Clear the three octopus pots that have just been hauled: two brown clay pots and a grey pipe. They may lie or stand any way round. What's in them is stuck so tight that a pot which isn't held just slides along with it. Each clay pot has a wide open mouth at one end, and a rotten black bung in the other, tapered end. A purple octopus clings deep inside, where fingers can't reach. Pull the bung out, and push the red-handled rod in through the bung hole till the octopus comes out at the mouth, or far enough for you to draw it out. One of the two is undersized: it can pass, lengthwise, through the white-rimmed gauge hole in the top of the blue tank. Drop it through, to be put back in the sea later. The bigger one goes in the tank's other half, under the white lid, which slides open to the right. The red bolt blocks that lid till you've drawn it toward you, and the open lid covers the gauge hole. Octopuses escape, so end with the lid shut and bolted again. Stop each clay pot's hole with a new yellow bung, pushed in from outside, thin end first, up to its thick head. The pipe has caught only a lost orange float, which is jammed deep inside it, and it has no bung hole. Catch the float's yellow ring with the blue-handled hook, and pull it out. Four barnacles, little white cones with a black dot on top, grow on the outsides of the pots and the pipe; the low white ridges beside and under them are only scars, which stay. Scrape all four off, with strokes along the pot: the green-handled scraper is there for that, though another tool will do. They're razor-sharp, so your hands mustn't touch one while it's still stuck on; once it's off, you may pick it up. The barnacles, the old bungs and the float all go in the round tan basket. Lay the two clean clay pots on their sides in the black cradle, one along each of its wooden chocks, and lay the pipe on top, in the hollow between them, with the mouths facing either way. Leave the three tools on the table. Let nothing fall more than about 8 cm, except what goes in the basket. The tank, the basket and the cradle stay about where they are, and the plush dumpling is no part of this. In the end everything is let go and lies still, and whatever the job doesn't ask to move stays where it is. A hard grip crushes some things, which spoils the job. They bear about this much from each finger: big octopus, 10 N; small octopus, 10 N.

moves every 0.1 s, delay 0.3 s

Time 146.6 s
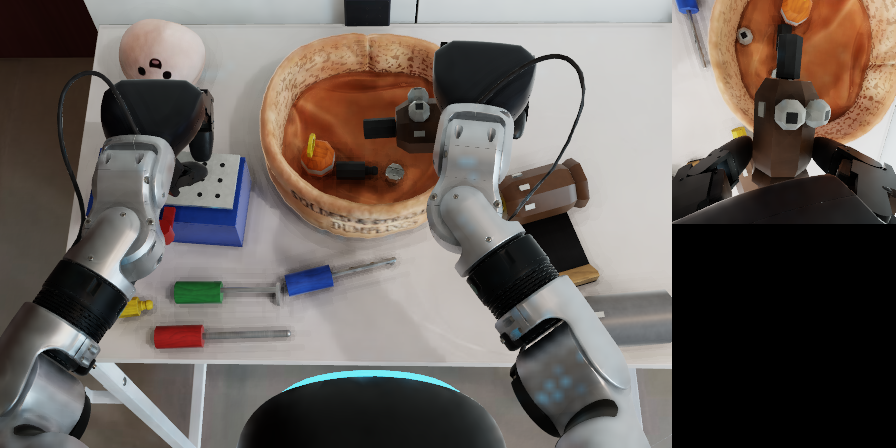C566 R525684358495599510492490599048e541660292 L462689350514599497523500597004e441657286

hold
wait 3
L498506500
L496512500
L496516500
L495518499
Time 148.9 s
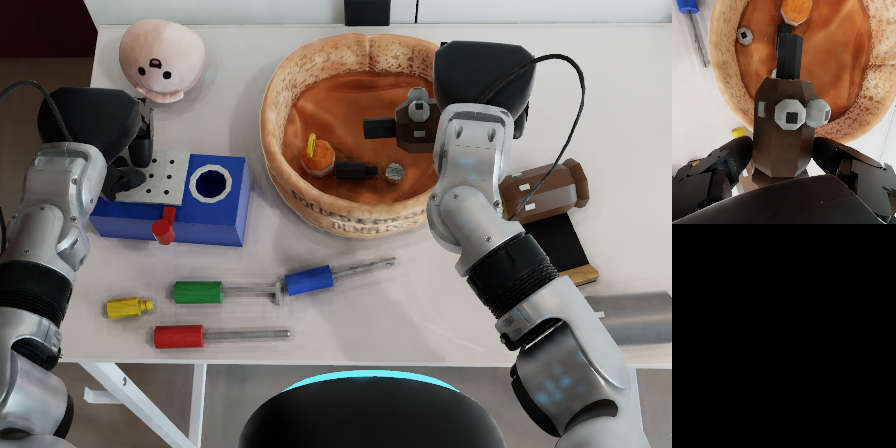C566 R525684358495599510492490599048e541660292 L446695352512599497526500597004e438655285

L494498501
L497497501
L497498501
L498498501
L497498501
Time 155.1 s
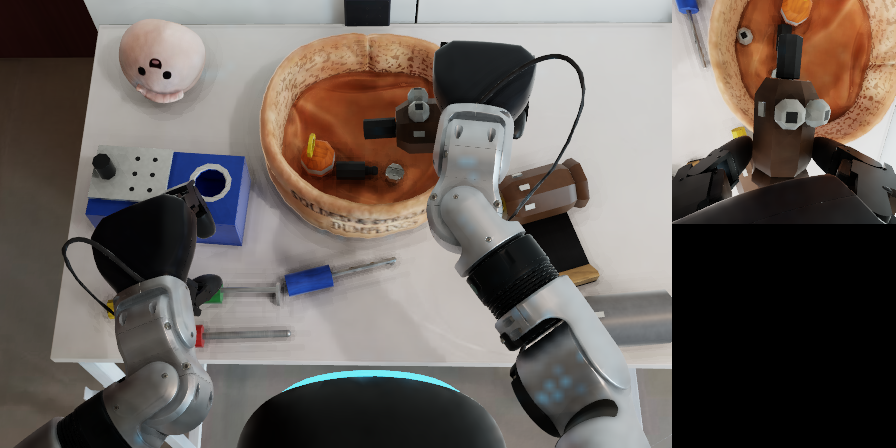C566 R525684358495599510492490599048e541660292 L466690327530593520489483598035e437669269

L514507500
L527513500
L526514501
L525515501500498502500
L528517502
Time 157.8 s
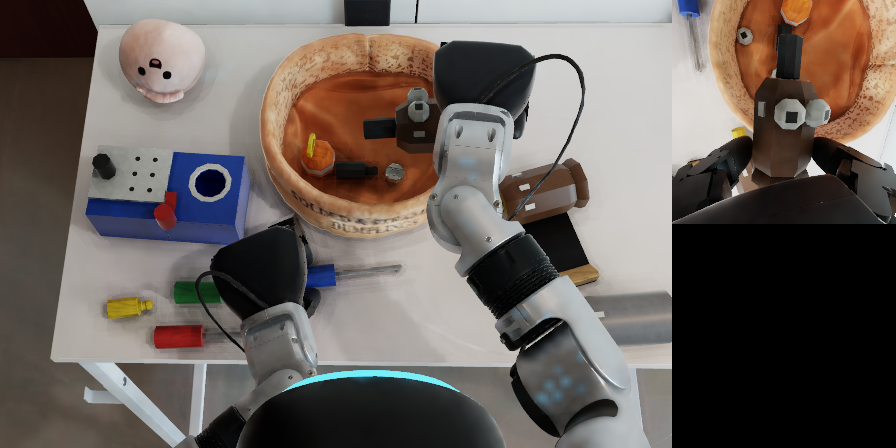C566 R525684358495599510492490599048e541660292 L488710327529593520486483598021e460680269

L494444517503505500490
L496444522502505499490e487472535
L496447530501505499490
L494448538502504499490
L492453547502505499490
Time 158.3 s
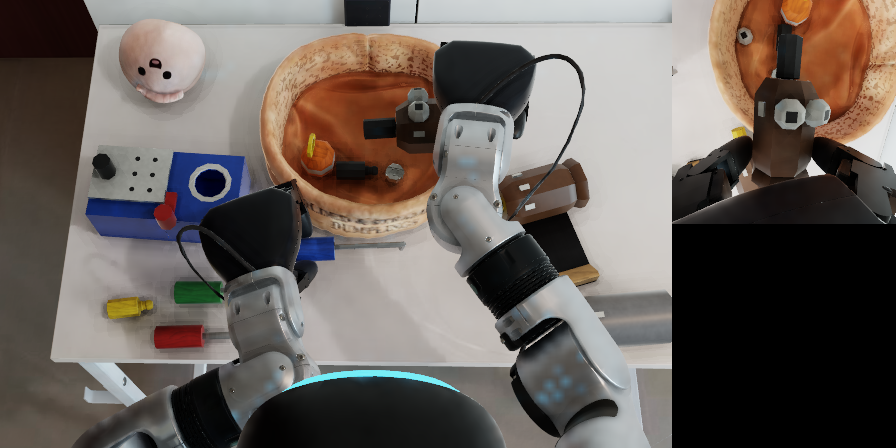C566 R525684358495599510492490599048e541660292 L488693330532593516494485599021e455673279

L494461550500505498490
L493475542500504498490
L493487531
L494494520502501498490
L495492517503500499490
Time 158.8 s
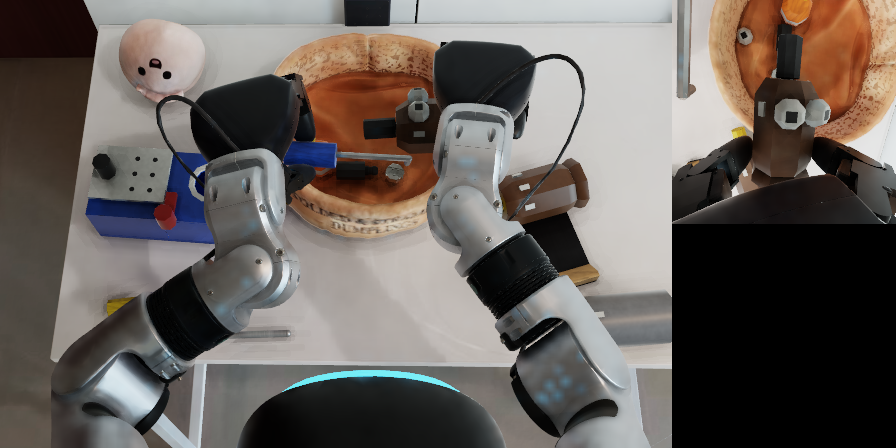C566 R525684358495599510492490599048e541660292 L489674346534593512506486599021e454661291

L495491516504500499490
L496490515504500499490
L496491514504500499490
L496490514504500499490
L496490512503499498490
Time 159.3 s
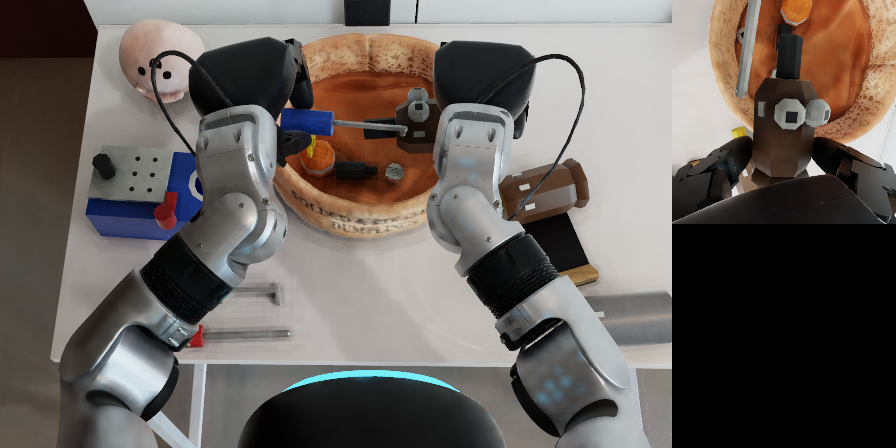C566 R525684358495599510492490599048e541660292 L488675353535593509509488599021e456659294

L496489509503499498490
L496489507504498499490
L497489506504498499490
L496489506504498499490
L496489506504498499490
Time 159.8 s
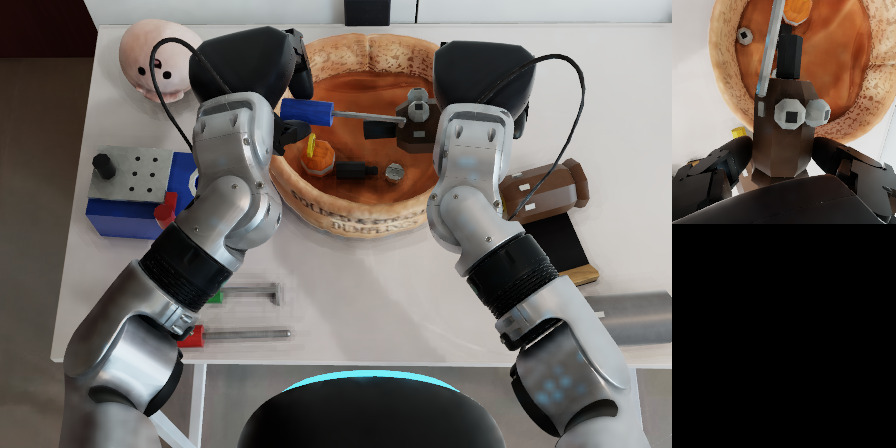C566 R525684358495599510492490599048e541660292 L488675355536593507511488599021e457658295

L496492505503498500490
L497495503
L497497502
L498498501
L499498501
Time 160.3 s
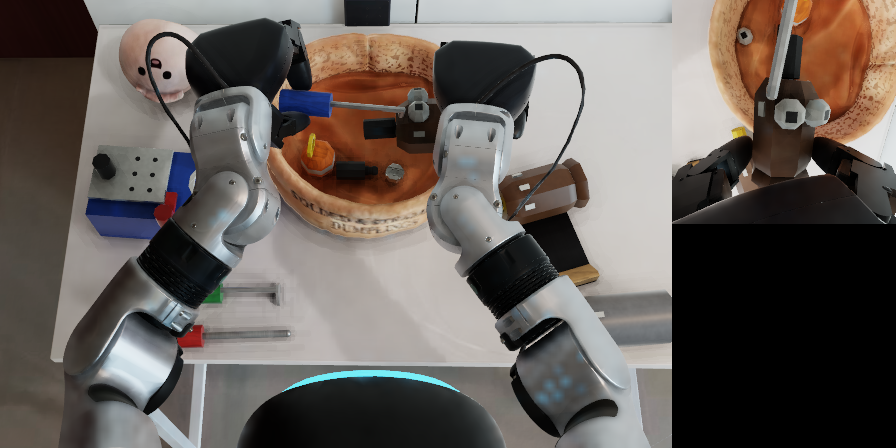C566 R525684358495599510492490599048e541660292 L488673357537592510510485598021e457657295

hold
hold
hold
hold
L503501499500496500490
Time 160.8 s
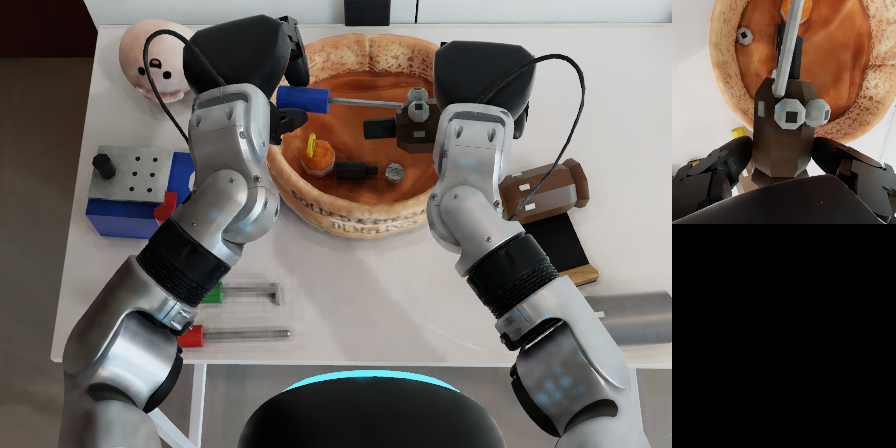C566 R525684358495599510492490599048e541660292 L488672357536592511509484598021e457657295

L506502499500491500490
L511502498499491500490
L514502499499493500490
L517502499500497500490
L521503499
L514503500
L507502500
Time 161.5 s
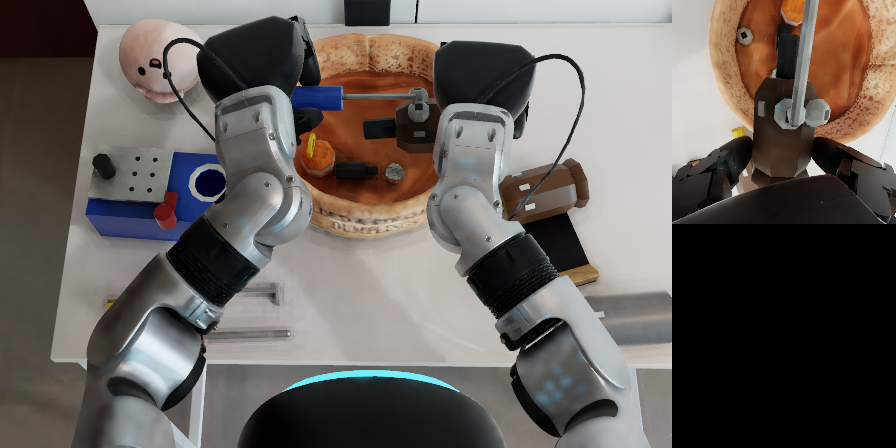C566 R525684358495599510492490599048e541660292 L491672357536592515499485599021e462657296

L502505500
L504508499
L504511499
L504513498
L503510498
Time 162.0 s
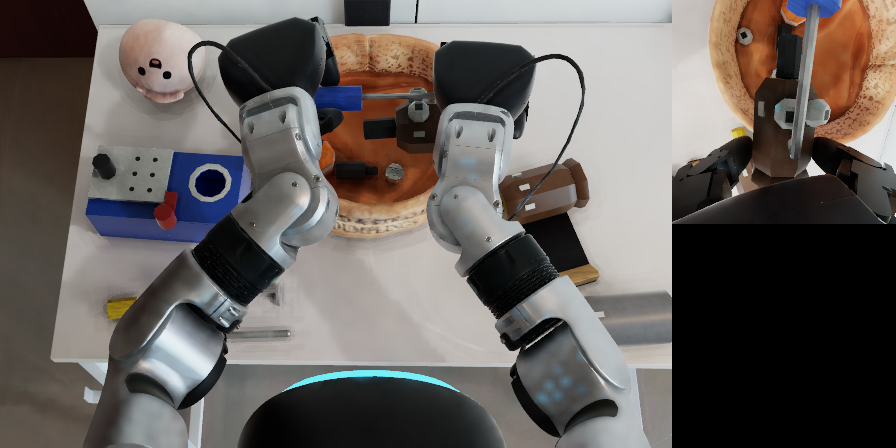C566 R525684358495599510492490599048e541660292 L495673357536592516498484599021e466657296

L503506498
L497505498
L491505498
L486505498
L485505497
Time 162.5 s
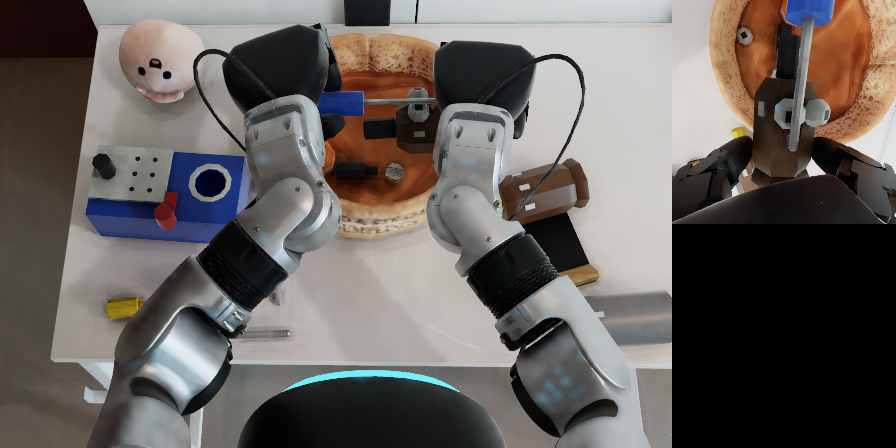C566 R525684358495599510492490599048e541660292 L495675357535592516498483599021e466658296

L487506497
L490505497
L493504497
L491500497
L488496497
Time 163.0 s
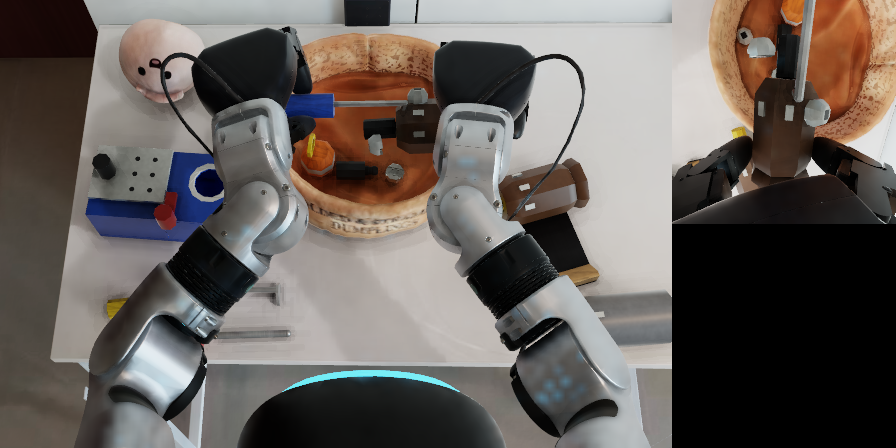C566 R525684358495599510492490599048e541660292 L488676357534592517498483598021e461659295

L492497497
L499501497
L503504497
L502505497
L502505497
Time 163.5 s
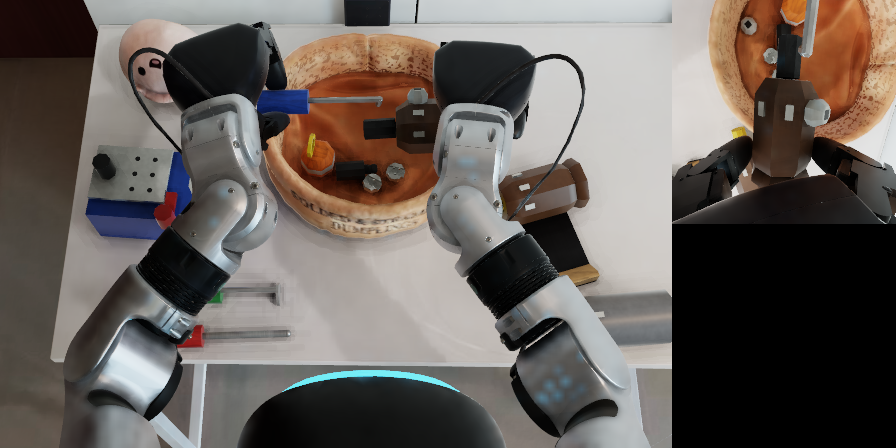C566 R525684358495599510492490599048e541660292 L483674357534592517498482598021e457659294

L502504498
L502502498
L501502499
hold
hold
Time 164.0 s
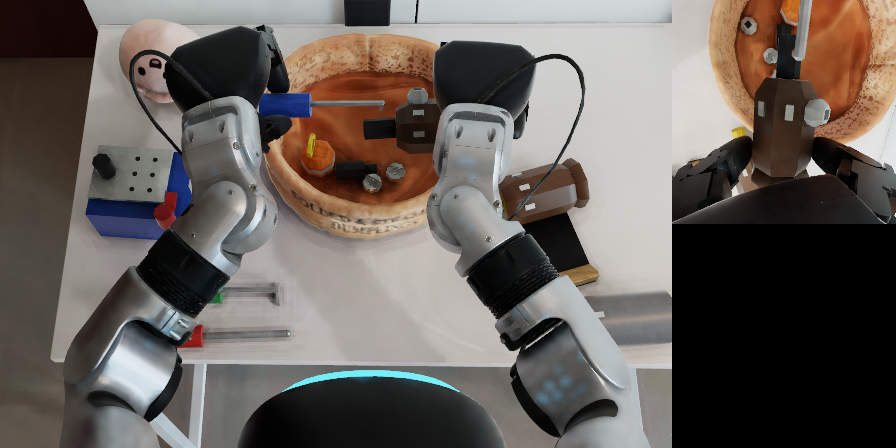C566 R525684358495599510492490599048e541660292 L483675357535592516499484599021e457659294

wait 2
R500500501507500500490 L504496504500500502490
R500500502511500501490 L507492507500501503490
R500499501511500501490 L507492507
R499497502512500501490 L506494506
R499498502512500501490 L506494505500501502490
R500499502512500501490 L507493505501502503490
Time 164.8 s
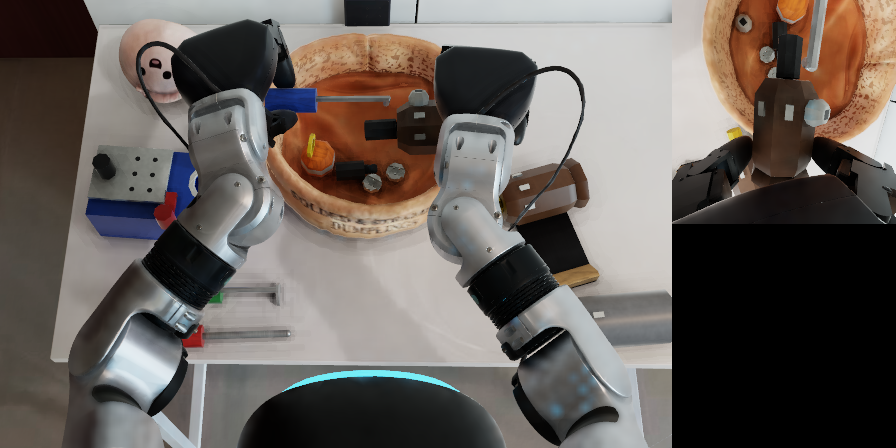C566 R525684358495598517492483598048e541662290 L485674358534593515500484599021e458658295

R500498502512500502490 L506493505501502503490
R499498501508500501490 L505495504
R499498502513500502490 L503497502
R499499502518500502490 L502498501
R499499502523500503490 L502498501
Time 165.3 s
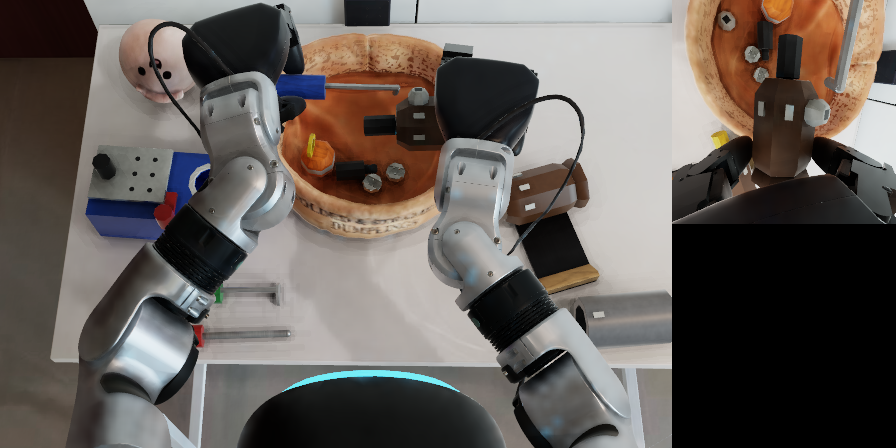C566 R525684358493595532492468594048e542666287 L487672360532594515502484599021e460655297

R499497503524500503490 L502498500
R498497503525499503490 L502497500
R499499503524500503490 L502497500
R500502502521500503490 L500498501
R500502501519500503490
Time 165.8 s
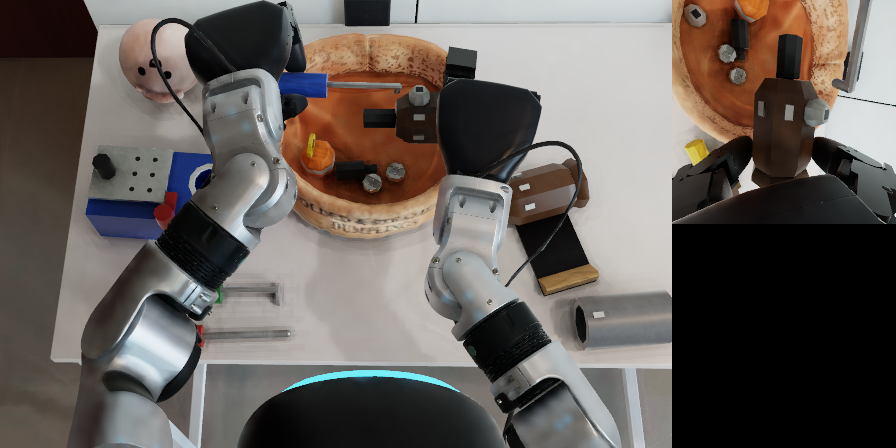C566 R525684359492581558494442581048e540671282 L487672360532594514502484599021e461655297

R500503500511499502490
R499504499504499501490
R498504498
R499504498
R499503498
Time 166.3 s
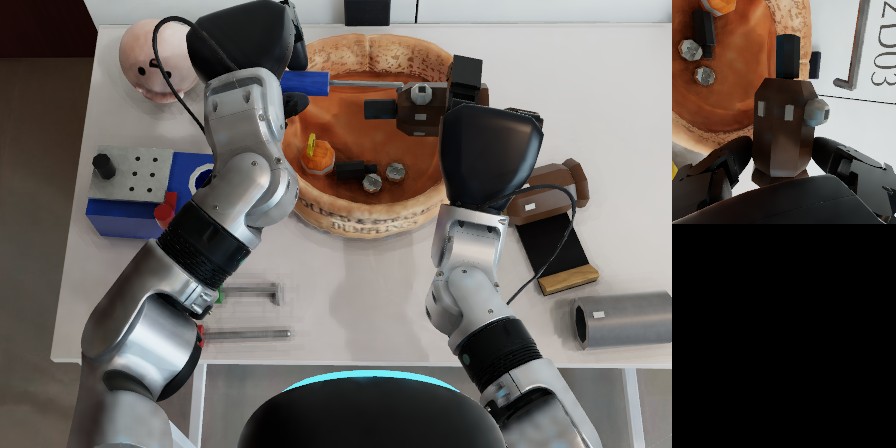C566 R525683360490562578495422562048e538672280 L488671360531594515502484599021e461655297

R498503498
R498502499
hold
hold
hold
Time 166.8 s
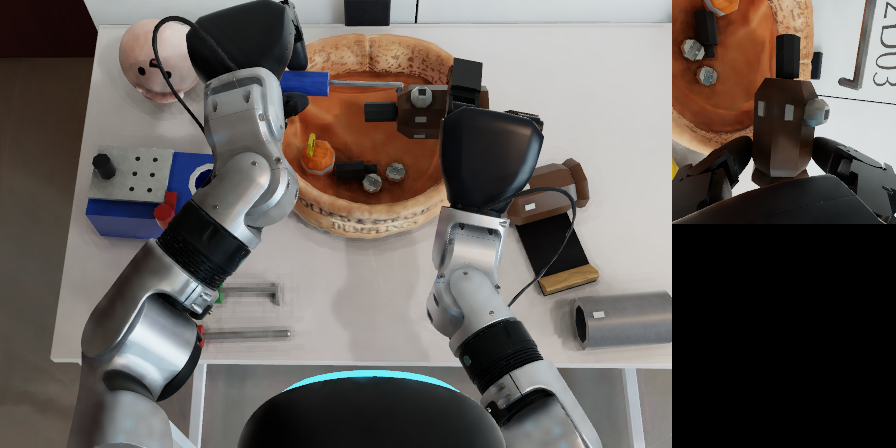C566 R525684360490562578495422562048e538673280 L488671360531594515503484599021e461654297

L509500501
L518501502499500499490
L523502502
L523503500
L514504499
L506503500
L501505500
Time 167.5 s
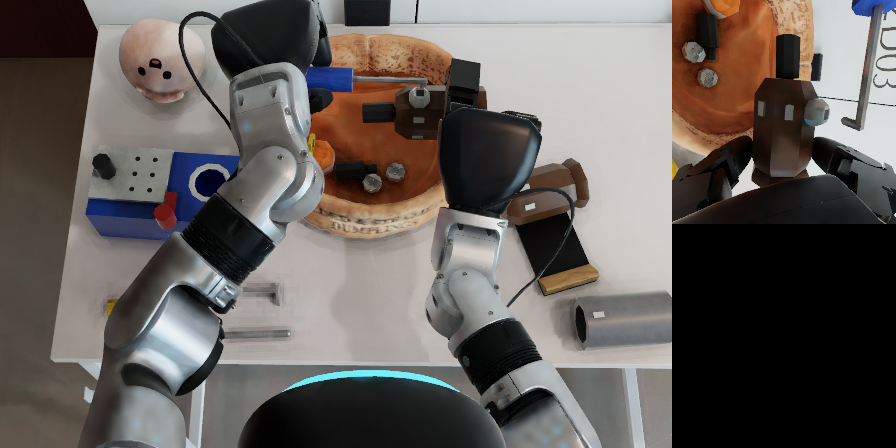C566 R525684360489562578495422562048e538673280 L494671361533593514503484599021e466653298

L502508500
L503511499
L501514498
L501510498
L501506499
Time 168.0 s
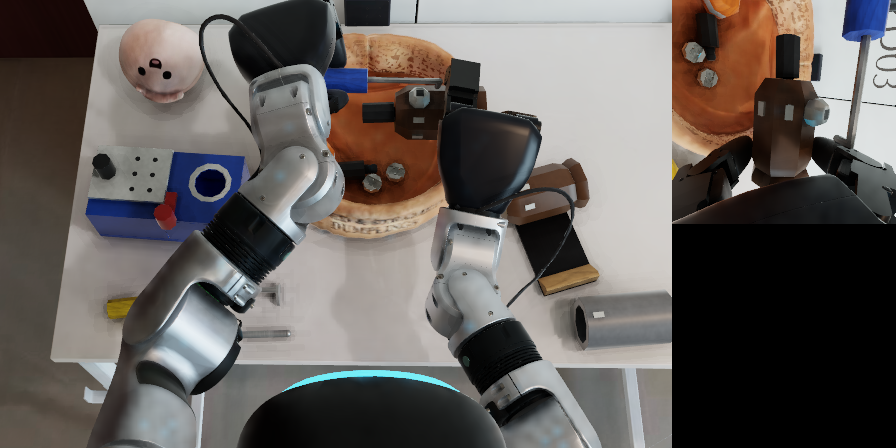C566 R524684360489562578495422562048e538673280 L496672361532593515502483599021e469653298

L496504499
L490504498
L485504498
L484504498
L484504498
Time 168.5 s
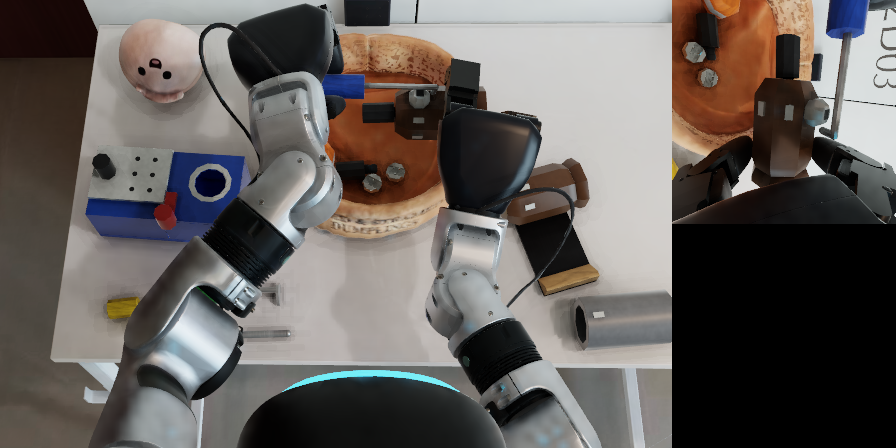C566 R524684360489562577495422562048e538673280 L495674361532594515502483599021e468655298

L488504498
L491503498
L490499498
L486495498
L490496498
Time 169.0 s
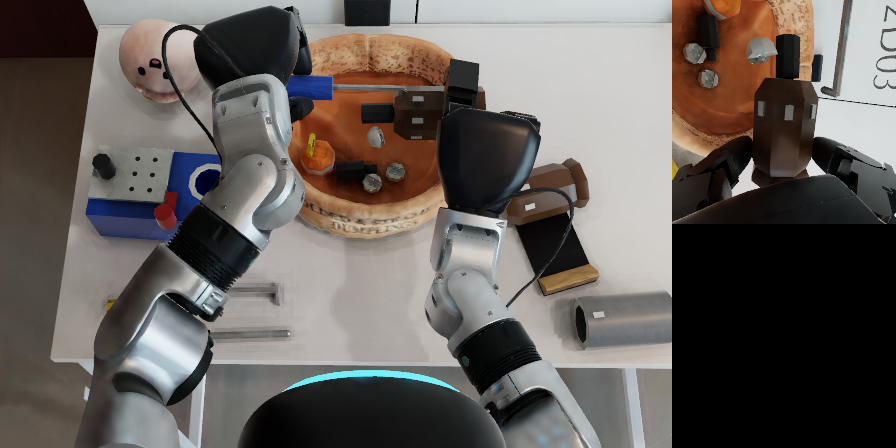C566 R524684360489562577495422562048e538673280 L488675362531594515502483599021e462656297

L497500498
L501503497
L501503498
L501503498
L500503498
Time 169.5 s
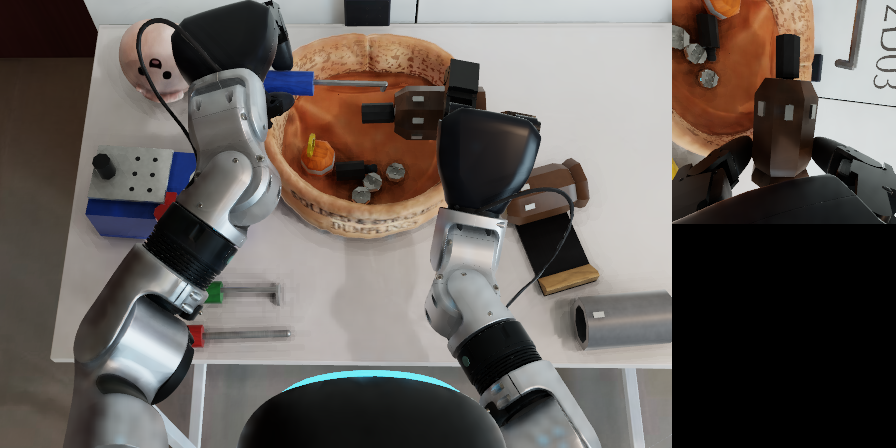C566 R524684360489562577495422562048e538673280 L484673362531594515502483599021e459655297

L500503498
L500502499
hold
hold
hold
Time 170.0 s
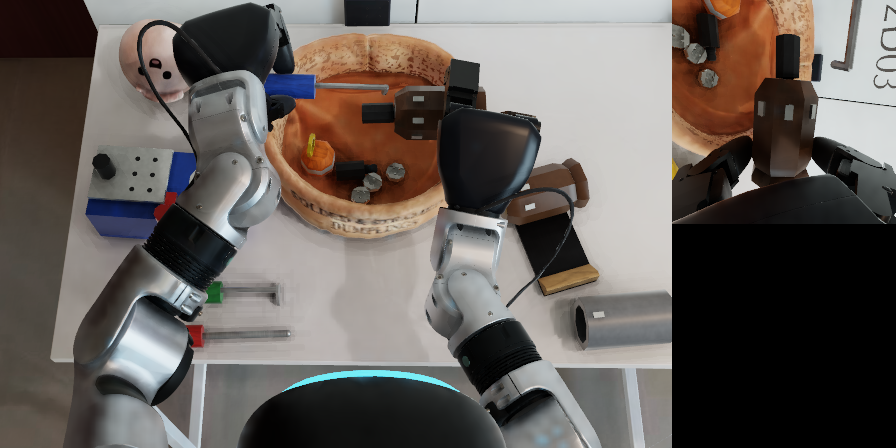C566 R524684360489562577495422562048e538673280 L484673361532594514503484599021e459656296

R500500499494500500490 L500502485500497500490
R500500498488500500490 L501503470500494500490
R499499498491500499490 L502500475502495501490
R497499498490499499490 L503499475503495501490
R497499498487499499490 L501504470502495501490
R497497497486499499490 L501507464502494501490
R497498497485500499490 L502510465503494501490
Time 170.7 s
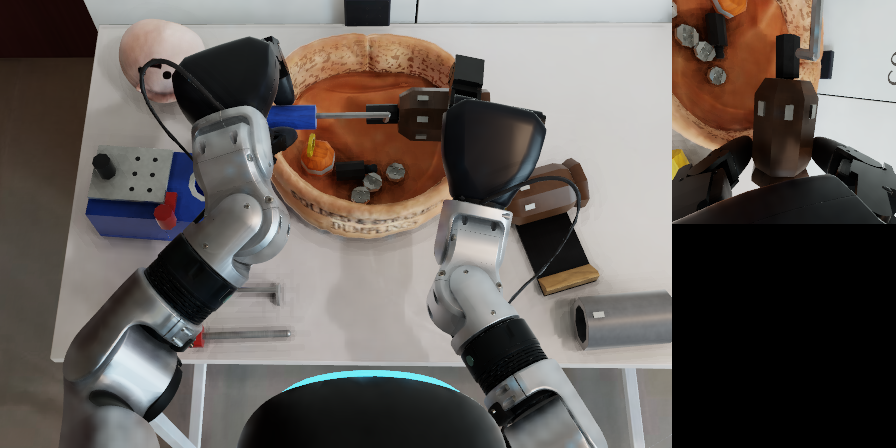C566 R525685360489570570496429570048e539672280 L485675353532594514497486599021e456660293

R498499497485500498490 L503516465502494501490
R499499497485500498490 L501519467502494501490
R499499497485500499490 L501523472502494501490e505523479
R499499497484500499490 L501528476502494500490
R500499497485500499490 L502528480503495500490
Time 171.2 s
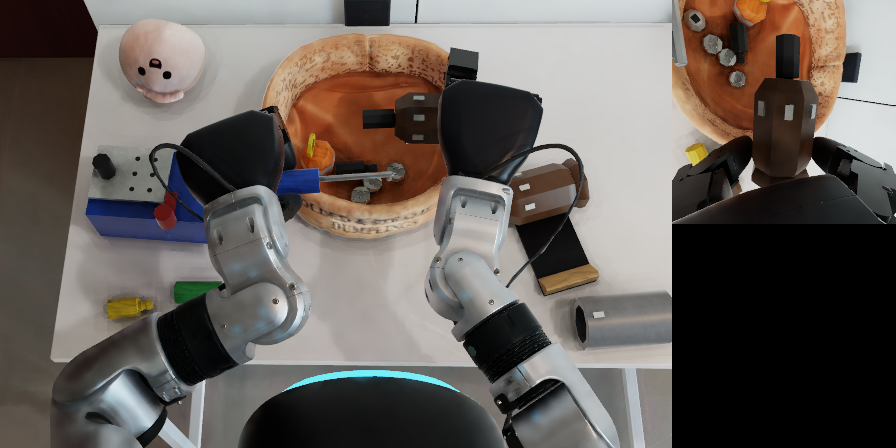C566 R525684359490584553495446584048e541670283 L485681338530594517490485598021e454665288

R500500496484500498490 L500529488504494501490
R501501496483500498490 L501532492504495501490
R502501497484501498490 L502533495502496501490
R503502497484501499490 L502530498e520515471
R502503497483501499490 L503527500501499501490e519510477
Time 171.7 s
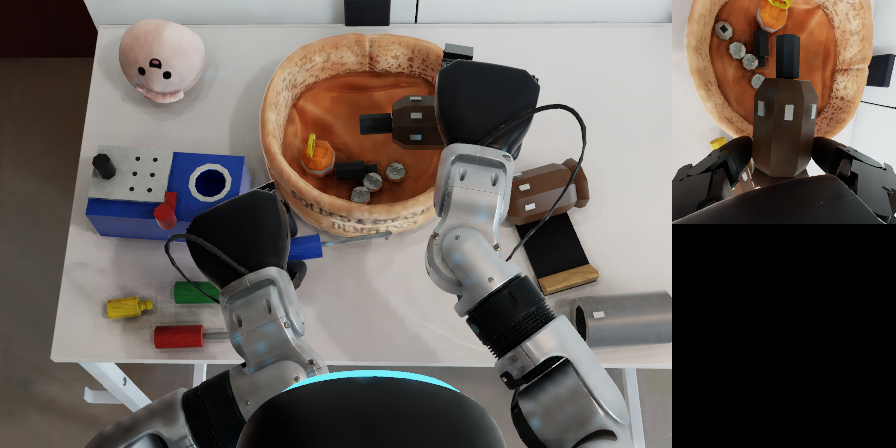C566 R524684358490594532494467594048e541666287 L485694328528594520481485597021e457676276

R502503498488501499490 L503524501
R502503498493501499490e499495503 L501514502e505502494
R501502498 L505515500
L505510498
L505507498
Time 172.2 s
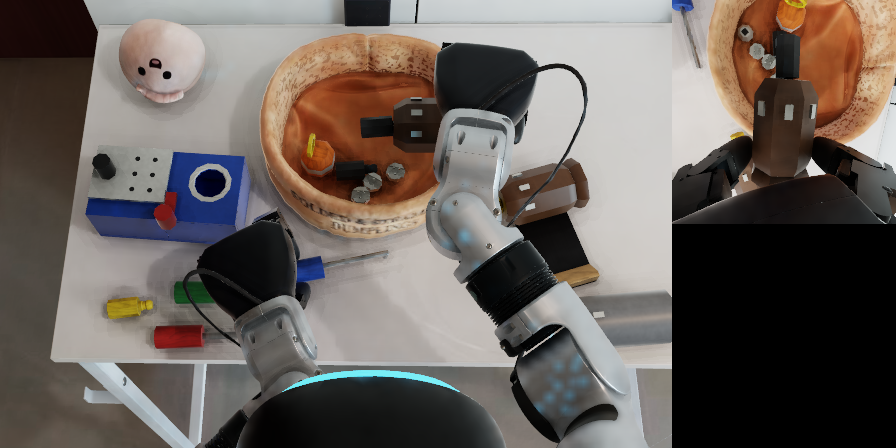C566 R524684357491599513495487599048e541661291 L485706328526594523477483596021e464681266

L505503497500501499520
L505503496500501499520
L505502496500501499515
L505502496499502499511
L505501498500502500508
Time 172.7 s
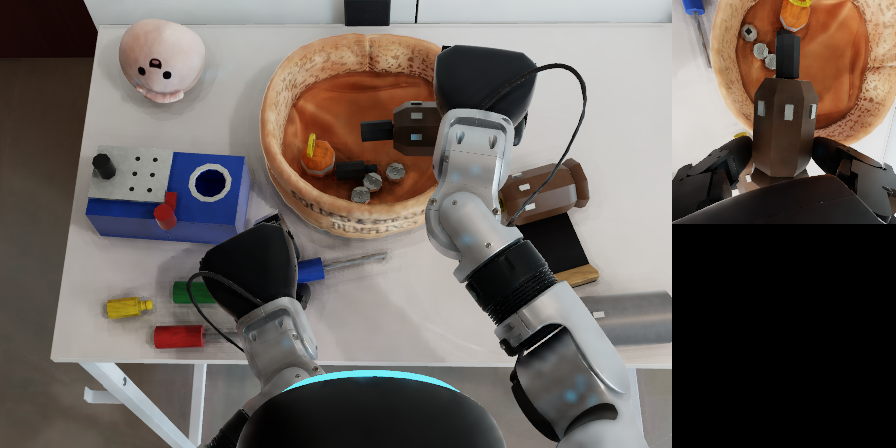C566 R524684357491599511495489599048e541661291 L485709329526594524477482596024e465681266

L504500498500501500506
L502501498500500500505
L500500499500500500505
L499500500500500500505
hold
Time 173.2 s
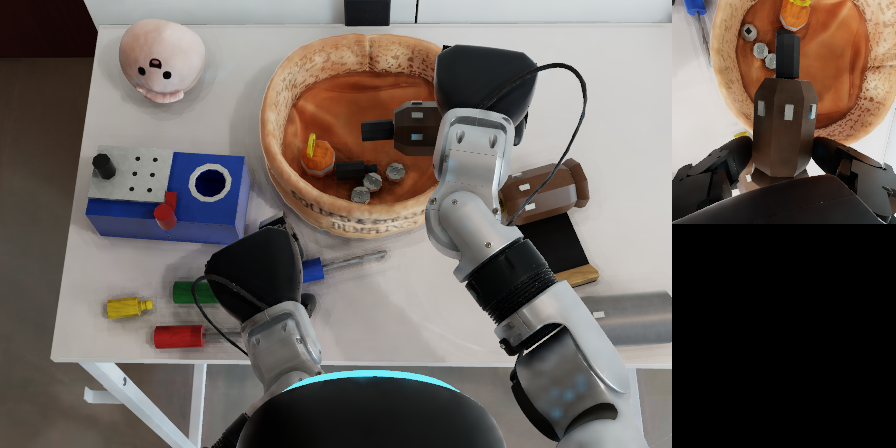C566 R524684357491599511495489599048e541661291 L486710328527594523478483596032e465682265

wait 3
L498486499
L497473498
L498461502501504499505
L501458506501507496505
L502459507501509495505
L506465515501510494507e493491517
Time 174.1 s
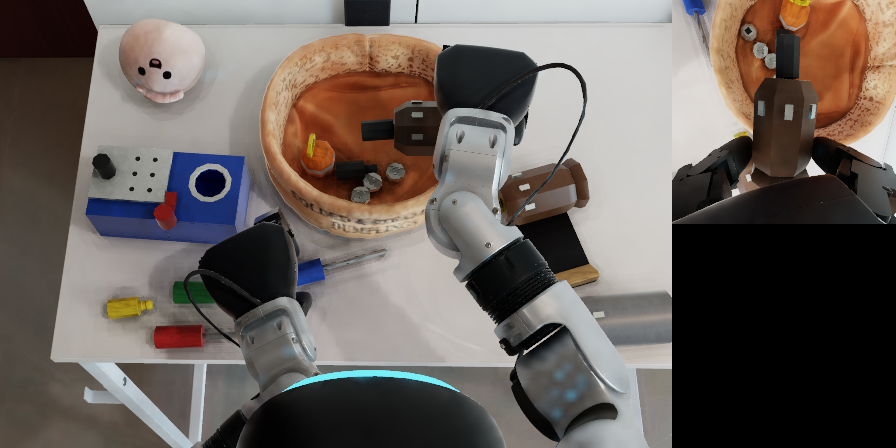C566 R524684357491599511495489599048e541661291 L486704327527594522479484596033e463681267

L507469523502510494507e499491518
L507471531502511494506
L504480524501508496505
L505489526499508495506
L507492531499508494506
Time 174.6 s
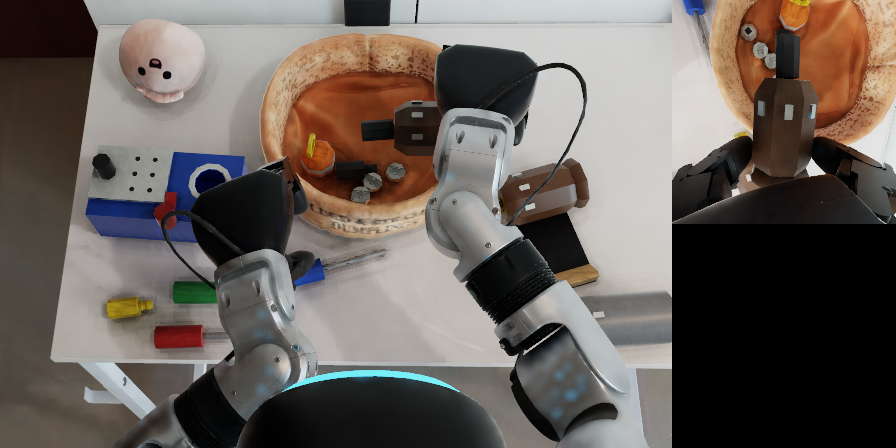C566 R524684357491599511495489599048e541661291 L488688333537591519492482598035e458676276

L508491536500509494506
L508493530500508494505
L506497525500507494505
L505499521501506495505
L504499518501505495500
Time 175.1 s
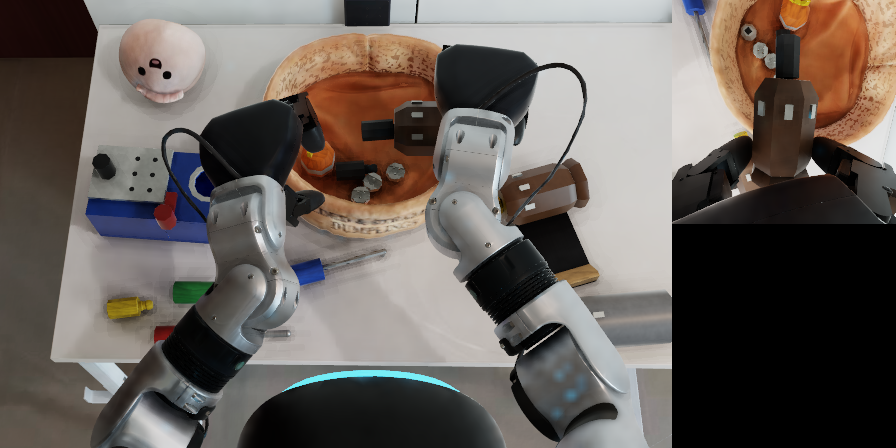C566 R524684357491599511495489599048e541661291 L491683346544589514505482598037e459671284

L504498515501504496500
L504497512501503496500
L504496511501503496500
L504496511501503496500
L504495511501503496500
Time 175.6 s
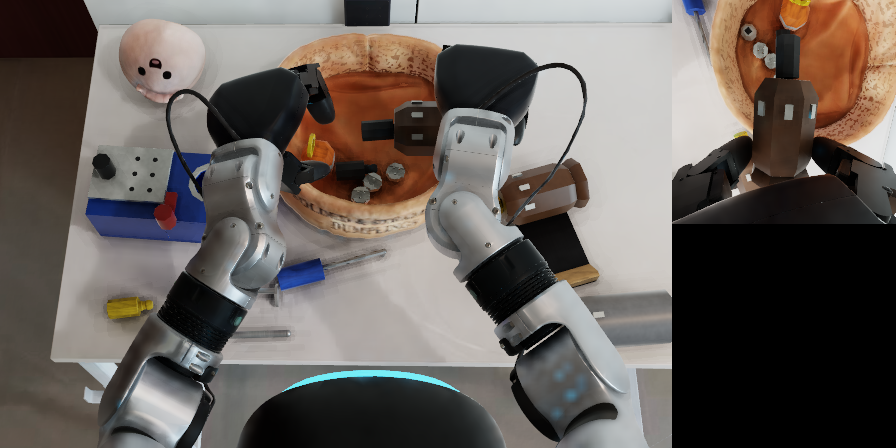C566 R524684357491599511495489599048e541661291 L493685353549587510512482598038e461668288

L504495510501502497500
L503494508501501497500
L503494505
L502493504
L503493503
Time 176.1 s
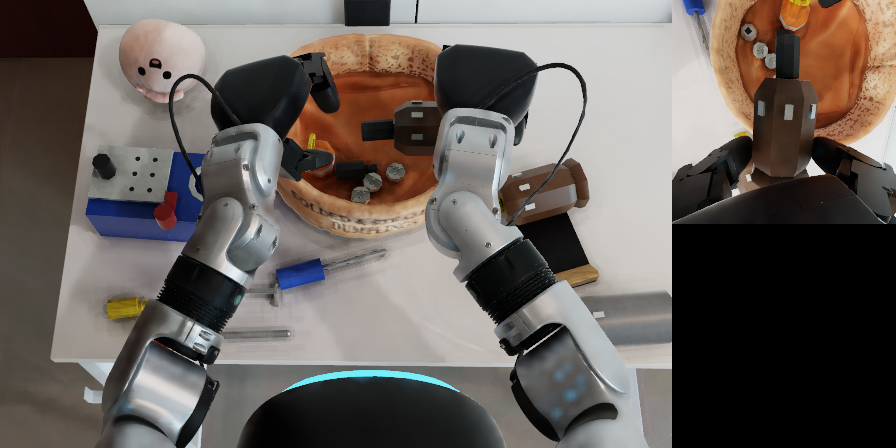C566 R524684357491599511495489599048e541661291 L494685356551586508516482597038e462666290

L502493503
L502493503
L501494503
L501496502
hold
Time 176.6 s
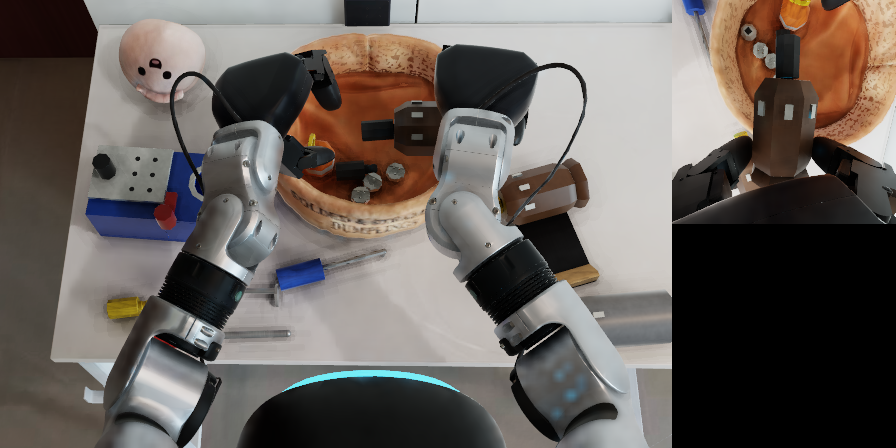C566 R524684357491599511495489599048e541661291 L494685357552585508516481597038e462665290

hold
hold
L508505499
L516510498
L520509498
L518506499
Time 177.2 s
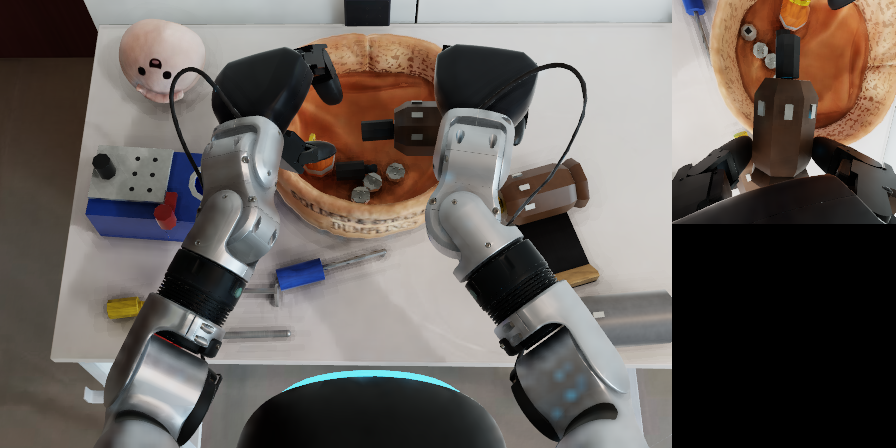C566 R524684357491599511495489599048e541661291 L495684358553584509515480597038e463665291

L515503500
L514502500
L509502500
L503502500
L499502501501499502467
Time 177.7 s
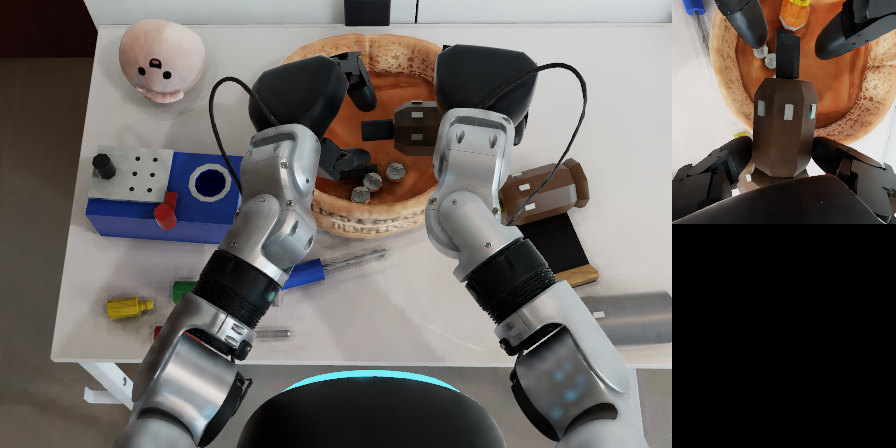C566 R524684357491599511495489599048e541661291 L503686357555583508515481597038e468665291

L500501500501500502467
L500501500501500502476
L500500500501500502492
L500500500500500502492
L500500500500500501492
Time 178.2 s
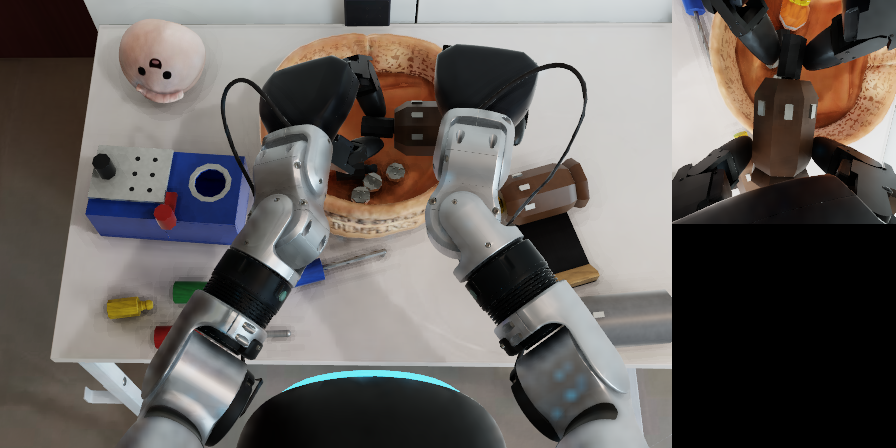C566 R524684357491599511495489599048e541661291 L505686357554584509514480597018e470665291

hold
hold
L493501500
L486501500
L480501500
R502501500 L477501500
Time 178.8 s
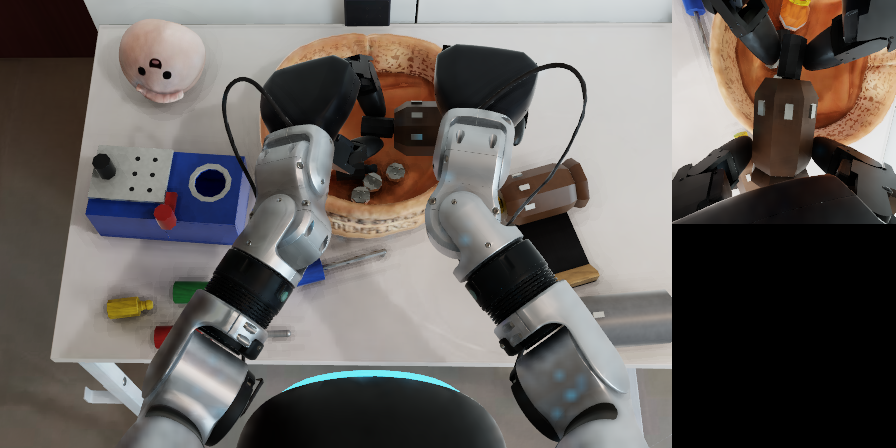C566 R524684357491599511495489599048e541661291 L505686357553584509515480597018e469665291

L486500499499500499527
L495499499500500498527
L500500499499500498521
L499501499499500498514
L499501499499500498510
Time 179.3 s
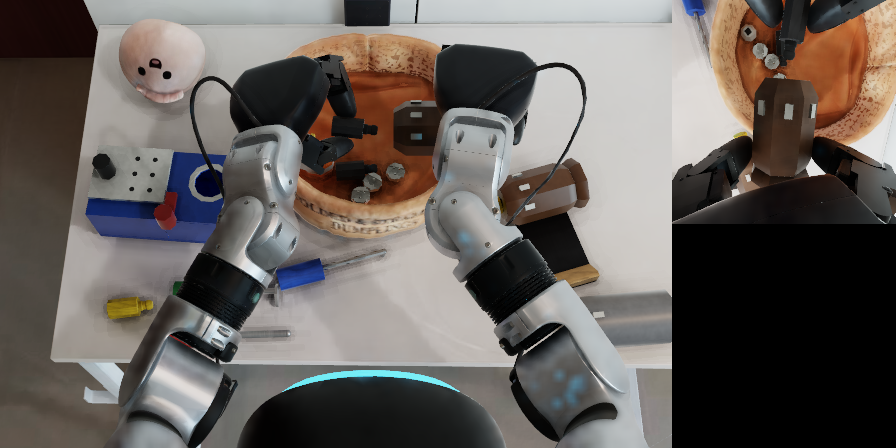C566 R524684357491599511495489599048e541661291 L498686357551585510515480597022e465666290

L499501499499500499507
L499501500499500499506
L499501500500500499505
L499501500500500500505
L499500500500500500505
